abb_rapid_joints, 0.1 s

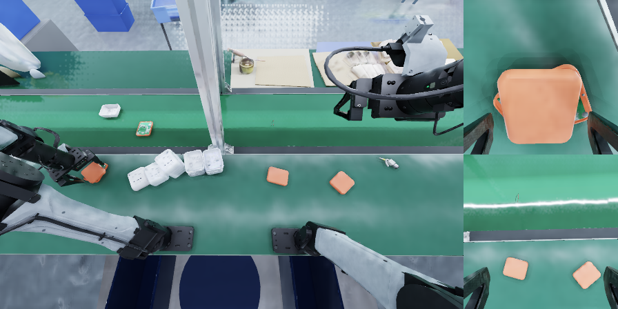R joints -13 76 99 -84 -7 -12, 274 -273 312, 50 1 -87, 1 -100 -1, 98. L joints 56 119 88 -61 0 0, 217 544 29, -1 -3 -100, 82 -57 0, 84. Camera 52 -1 554, 42 1 -91, 2 -100 -1
T_ROB_R: MoveAbsJ [-12.9,76.3,99.2,-83.9,-7.0,-11.5], vmax, fine, tool0;
T_ROB_R: g_MoveTo 98.2;
T_ROB_L: MoveAbsJ [55.5,119.3,88.1,-60.7,0.1,-0.1], vmax, fine, tool0;
T_ROB_L: g_MoveTo 83.5;

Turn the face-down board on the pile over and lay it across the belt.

T_ROB_L: MoveAbsJ [55.6,119.4,87.5,-59.1,0.1,0.3], vmax, fine, tool0;
T_ROB_L: g_MoveTo 84.3;
